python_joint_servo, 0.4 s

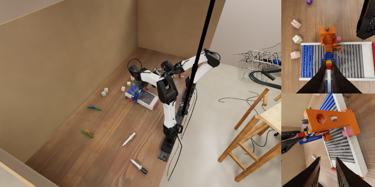R joints 20 62 26 -2 -24 61, 271 -82 140, 55 62 -56, -21 -55 -81, 27. L joints -29 103 86 -49 23 64, 342 -11 172, 13 -53 -84, -98 7 -20, 9. Camera -65 832 1046, 31 -62 -72, -90 -44 0
right.servo_j([0.340, 1.084, 0.456, -0.032, -0.414, 1.061])
right.gripper.move(0.027)
left.servo_j([-0.499, 1.805, 1.500, -0.856, 0.408, 1.125])
left.gripper.move(0.009)

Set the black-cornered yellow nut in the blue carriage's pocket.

left.servo_j([-0.470, 1.784, 1.482, -0.886, 0.419, 1.170])
left.gripper.move(0.000)
